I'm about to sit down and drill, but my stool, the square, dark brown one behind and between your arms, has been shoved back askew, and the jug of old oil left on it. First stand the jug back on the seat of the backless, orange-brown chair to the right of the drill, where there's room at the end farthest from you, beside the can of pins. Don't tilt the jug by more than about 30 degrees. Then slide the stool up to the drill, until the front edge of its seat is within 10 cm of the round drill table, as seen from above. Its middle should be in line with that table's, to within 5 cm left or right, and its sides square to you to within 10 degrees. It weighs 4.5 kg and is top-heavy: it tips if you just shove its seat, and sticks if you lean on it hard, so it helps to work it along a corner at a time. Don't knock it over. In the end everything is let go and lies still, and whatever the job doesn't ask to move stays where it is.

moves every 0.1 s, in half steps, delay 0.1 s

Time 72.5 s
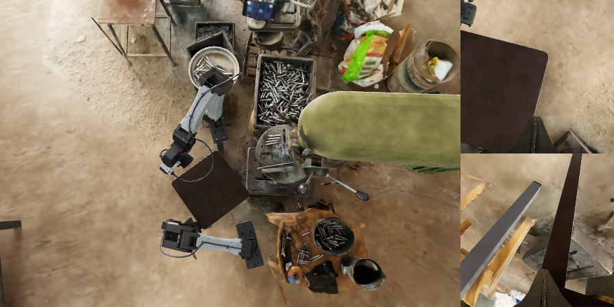C579 R460892216547588494445534576000 L440810293474591468422499562000

R553474530511488486500
R549476532511490486500
R542478534513490487500
R535480533513492487500
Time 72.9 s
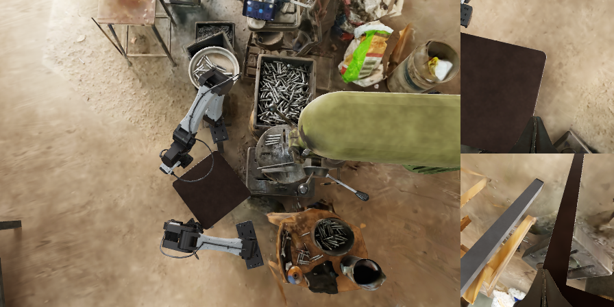C579 R463891216547588494444535575000 L440810293474591468422499562000

R535480533513492487500
R500500500500500500500
hold
R504498501
R506498502
R507498503
R507498503
R506498502
R507498501
R507498501
R506498502
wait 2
R492490494500500503500 L487482482504504495500
R483480486499500507500 L473462463508506491500
R472472480500500513500 L458444443507510488500
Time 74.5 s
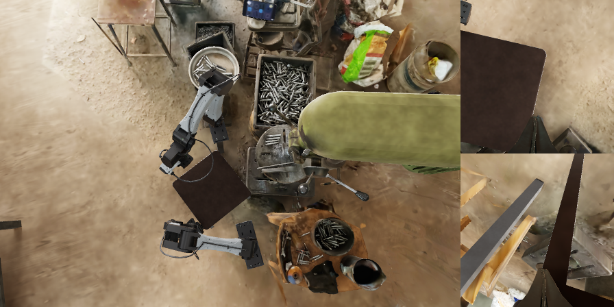C579 R463891216547588494444535575000 L440809293476592471422499563000

R471472485501502511500 L465458454502510491500
R468450489501502511514 L462468452503512490500
R464428494501502511505 L460472447507512488500
R460406496503502512500 L448466430508514486500
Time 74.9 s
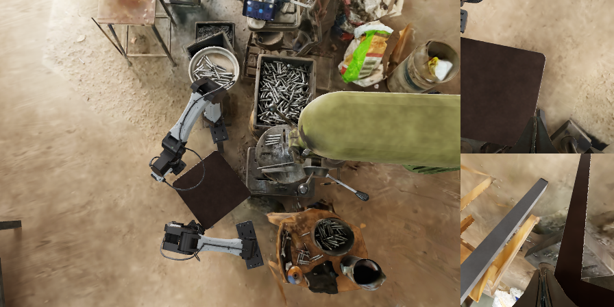C579 R465888213548587493444537574005 L434802286479595476424500565000

R455430502503502515500 L463476450503512490500
R445440507506508525511 L460488447502512491500
R454436509506512528511 L458498443507514488500
R454424512508516532506 L446504426508516486500
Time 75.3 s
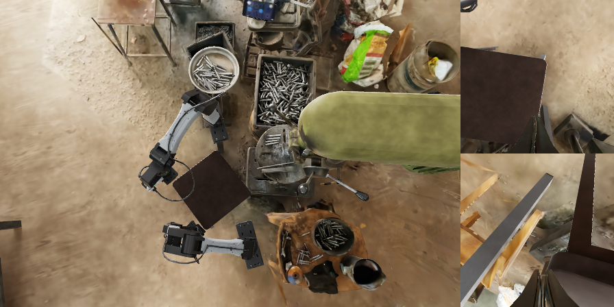C579 R466877213549587493446537575008 L428798277483597481427501569000

R444442512506514531500 L462508449506512489500
R445448515508516532515 L464522453505512491500
R455450515508518532514 L462532452506512489500
R461440517508522535506 L454550440508514486500
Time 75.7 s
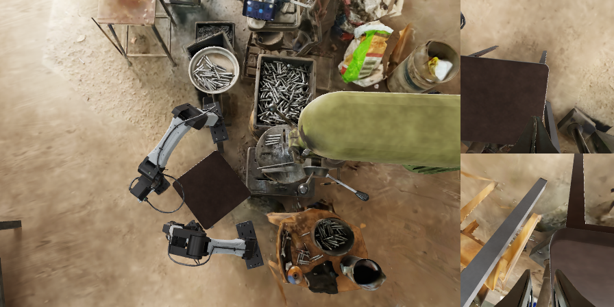C579 R466869214542591493448530580022 L421799268487598487431501572000

R452452515506518531500 L470546461507510488500
R450450514505518532514 L475554467506510489500
R456450513505520532514 L475556467508510491500
R457438515505522535507 L470572461510510488500
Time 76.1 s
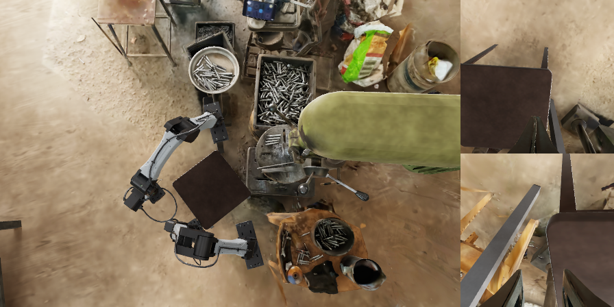C579 R466863217533594493453523585035 L416807261492599491433501575000

R452450512505518532500 L480564477509508489500
R453450511504518534514 L485570483509508489500
R458448510504520534514 L487570484510508490500
R460438514504524537507 L484586482512508489500
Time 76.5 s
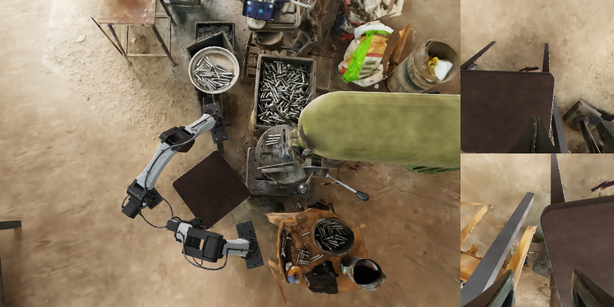C579 R466857219525597494459516590049 L413816257496600496435500576000

R453448511502518532500 L492574491510508490500
R454448509502518532514 L497576497512508489500
R458446510502520532514 L497574497510508490500
R460436514504524537507 L497592497512508489500
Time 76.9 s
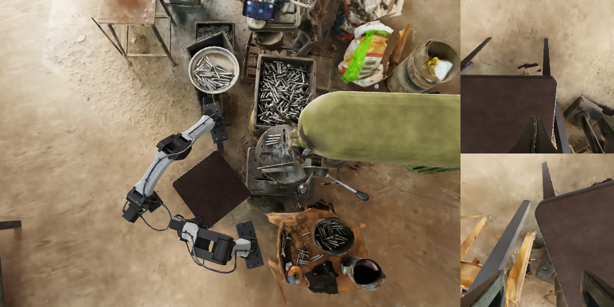C579 R467851221516599495466511593063 L411827255500600502437499577000

R454446512502518532500 L500578503512506489500
R458446510502518532514 L504578508512506489500
R463444511502520532514 L504578508512506489500
R463434514504522537507 L505590509514506488500
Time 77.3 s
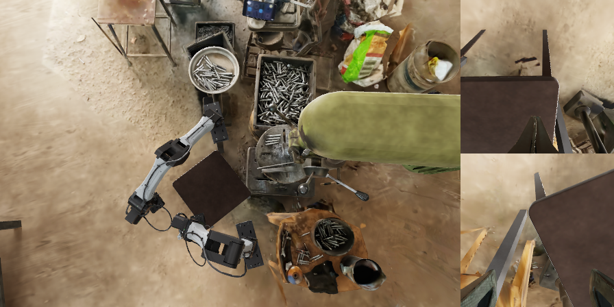C579 R467845223507600496474505597076 L412839255505600508437497578000

R460446511504516534500 L506576512512506489500
R461462504500510526500 L511578519514506488500
R463474501499506520500 L512578520513506490500
R463478501499504517500 L517592524516504487500
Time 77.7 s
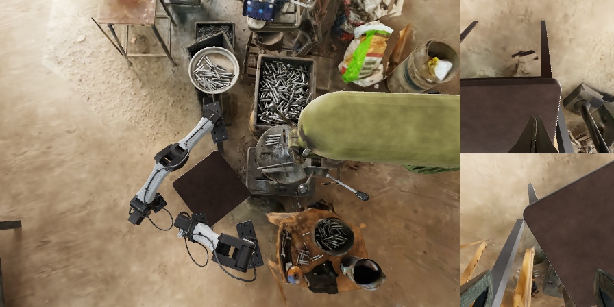C579 R466841224500600499481501598080 L413848257509599513438495578000

R463478501499502517500 L515576523513504490500
R463478501499502517500 L516576525513504490500
R465478502499502517500 L519574528514504488500
R473482502500500513500 L527592537517504485500
